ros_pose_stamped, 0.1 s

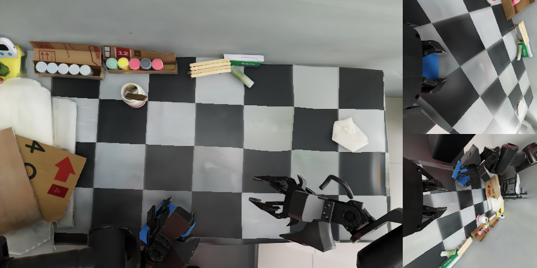R 208 -210 167, 24 72 -66, 95 -32 0, 40. L 153 -18 12, 41 -36 -84, -66 -75 0, 65. Camera 306 -57 862, 6 -4 -100, -8 -100 4
right_pose: {position: {x: 0.2081, y: -0.2101, z: 0.1666}, orientation: {x: -0.739, y: -0.531, z: -0.336, w: 0.243}}
right_gripper: {position: 0.0404}
left_pose: {position: {x: 0.1527, y: -0.0179, z: 0.0123}, orientation: {x: 0.898, y: -0.338, z: 0.263, w: 0.099}}
left_gripper: {position: 0.0650}

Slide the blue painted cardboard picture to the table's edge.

right_pose: {position: {x: 0.2088, y: -0.2078, z: 0.1670}, orientation: {x: -0.739, y: -0.532, z: -0.336, w: 0.243}}
right_gripper: {position: 0.0403}
left_pose: {position: {x: 0.1380, y: -0.0065, z: 0.0114}, orientation: {x: 0.898, y: -0.339, z: 0.261, w: 0.098}}
left_gripper: {position: 0.0644}
